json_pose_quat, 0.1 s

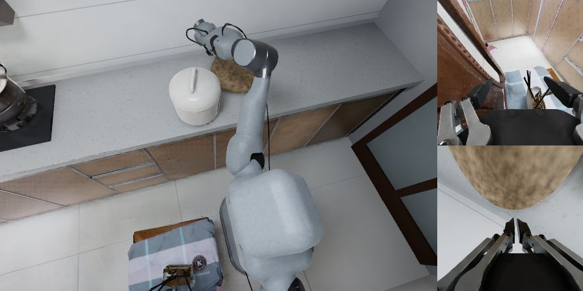R -43 -938 504, -22 -53 -82, 86 28 -42, 9. L 424 220 323, 81 -10 -58, -15 -99 -3, 100. Camera 147 25 1382, -9 -40 -91, -98 21 0
{"right": {"position": [-0.043, -0.938, 0.504], "rotation": [0.056, 0.520, 0.799, -0.297], "gripper": 0.009}, "left": {"position": [0.424, 0.220, 0.323], "rotation": [0.021, 0.886, -0.073, 0.457], "gripper": 0.100}}

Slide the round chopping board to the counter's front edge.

{"right": {"position": [-0.037, -0.985, 0.472], "rotation": [0.036, 0.479, 0.817, -0.319], "gripper": 0.000}}
